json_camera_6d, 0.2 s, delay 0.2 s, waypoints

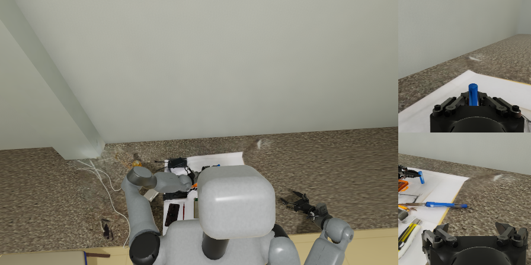R 496 354 1112, -30 -19 93, 91 -35 23, 89. L 130 239 1363, 78 -28 56, 59 61 -53, 17. Camera 1248, -3 -65 -76
{"right": {"position": [0.496, 0.354, 1.112], "rotation": [-0.282, -0.919, -0.274, 0.910, -0.347, 0.228], "gripper": 0.089}, "left": {"position": [0.130, 0.239, 1.363], "rotation": [0.191, -0.747, -0.637, 0.593, 0.605, -0.531], "gripper": 0.017}}

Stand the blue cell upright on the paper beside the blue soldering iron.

{"right": {"position": [0.496, 0.354, 1.112], "rotation": [-0.282, -0.919, -0.274, 0.910, -0.347, 0.228], "gripper": 0.089}, "left": {"position": [0.130, 0.242, 1.365], "rotation": [0.192, -0.747, -0.637, 0.590, 0.606, -0.533], "gripper": 0.000}}
